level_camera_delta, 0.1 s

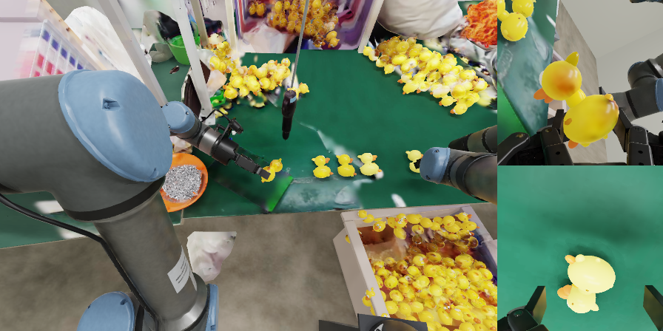R 525 694 393, -9 95 30, -97 -2 -22, 87. L 13 641 338, 85 25 -47, -3 -86 -50, 49. Camera 760, -5 86 50, 100 6 0

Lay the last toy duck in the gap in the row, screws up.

R500500500500500500501 L502476517463471496460
